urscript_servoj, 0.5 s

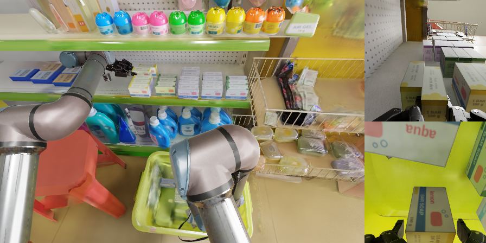R joints 118 -29 125 -169 -119 -239, 312 -151 85, -1 -56 -83, 100 2 -3, 79. L joints 99 -28 28 -71 -156 -70, 836 338 586, 1 -92 -40, -100 -2 1, 34. Camera 74 -20 1093, 64 10 -76, 10 -99 -5
servoj([2.0545, -0.4984, 2.1766, -2.9419, -2.0808, -4.1660]) # right
rq_move(24) # right
servoj([1.7234, -0.4884, 0.4815, -1.2431, -2.7162, -1.2177]) # left
rq_move(156) # left

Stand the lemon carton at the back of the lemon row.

rq_move(22) # right
servoj([1.7219, -0.4562, 0.4191, -1.2157, -2.7168, -1.2205]) # left
rq_move(255) # left
